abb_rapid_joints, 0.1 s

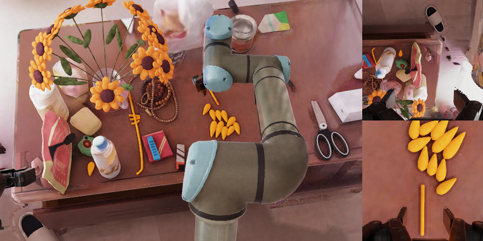R joints 79 -50 75 -116 -90 -27, 739 -232 45, 0 0 -100, -29 96 0, 57. L joints 71 -128 112 -103 -81 -14, 371 289 420, 49 1 -87, 3 100 2, 88. Camera -2 -27 1297, 45 -6 -89, -14 -99 0
T_ROB_R: MoveAbsJ [79.3,-50.0,75.3,-115.9,-90.3,-26.9], vmax, fine, tool0;
T_ROB_R: g_MoveTo 56.8;
T_ROB_L: MoveAbsJ [71.4,-127.5,111.9,-103.0,-81.3,-13.8], vmax, fine, tool0;
T_ROB_L: g_MoveTo 87.6;

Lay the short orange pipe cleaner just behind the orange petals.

T_ROB_R: MoveAbsJ [79.3,-50.6,75.7,-115.9,-90.3,-26.8], vmax, fine, tool0;
T_ROB_R: g_MoveTo 59.6;
